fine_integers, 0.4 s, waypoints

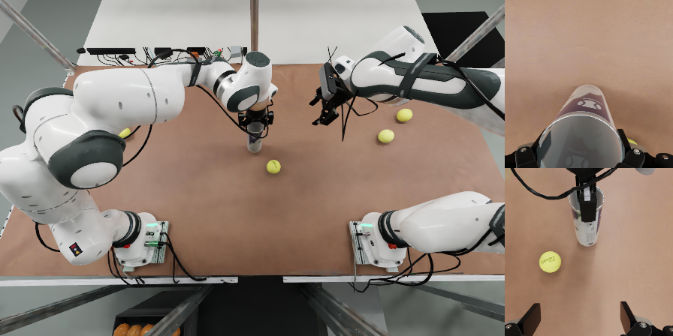R 410 -212 293, 0 45 -89, 100 1 0, 89. L 413 9 191, -1 2 -100, 5 -100 -2, 75. Camera -52 15 936, 35 1 -94, 0 -100 -1
40960,-21205,29292,-19507,-19677,-4681,8899,41312,927,19072,-31219,-838,131,7545

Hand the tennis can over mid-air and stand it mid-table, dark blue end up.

41090,-21018,29382,-19489,-19696,-4731,8920,40575,353,19524,-31386,-307,6,3520
